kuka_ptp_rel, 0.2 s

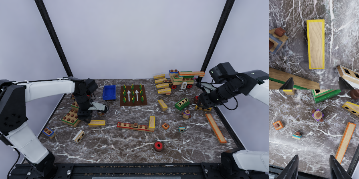R joints 19 63 65 -67 1 1, 238 -329 207, 41 11 -91, 26 -97 0, 43. L joints -28 96 68 -62 -1 59, 262 273 79, 1 0 -100, -100 -9 -1, 66. Camera -179 3 660, 76 1 -65, 0 -100 -1

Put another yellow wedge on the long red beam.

R: PTP_REL {A1 -0.07, A2 -0.02, A3 0.09, A4 -0.07, A5 -0.05, A6 -0.04}
R: GRIP(43.3)
L: PTP_REL {A1 0.03, A2 -0.19, A3 -0.28, A4 0.73, A5 0.04, A6 0.10}
L: GRIP(65.1)
